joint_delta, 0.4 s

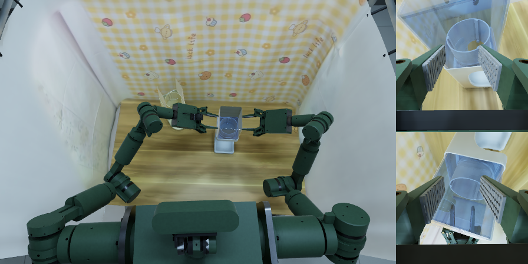R joints 134 -101 91 105 34 -120 -61, 456 -220 261, 28 64 -71, -95 8 -30, 47. L joints -119 -112 128 -90 -32 83 48, 468 -89 256, 10 -77 -63, -97 7 -24, 45. Camera 30 -4 1302, 35 -1 -94, -3 -100 0

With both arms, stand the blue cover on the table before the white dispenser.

R536497506503517470527501 L478491493492492520482501
